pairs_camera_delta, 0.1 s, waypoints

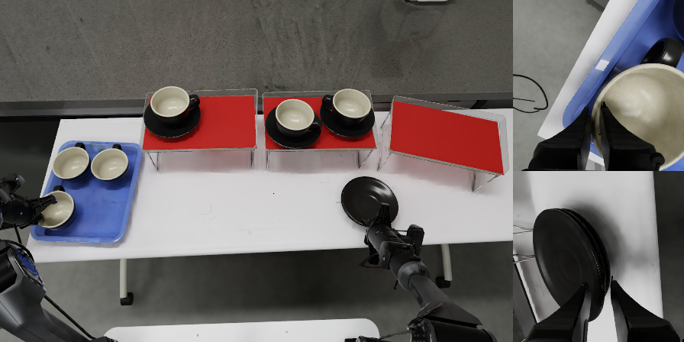R 313 148 931, 7 -14 99, -14 98 15, 21. L -577 126 906, -8 31 95, 85 -47 23, 8. Camera 936, 3 -48 -88

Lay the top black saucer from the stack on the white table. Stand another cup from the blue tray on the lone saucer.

R: position x=+0 y=+0 z=+5 rotation rx=-0.7 ry=-0.2 rz=+0.2 grip=+1 | L: position x=+0 y=+0 z=-1 rotation rx=-0.3 ry=-0.1 rz=+0.1 grip=-8
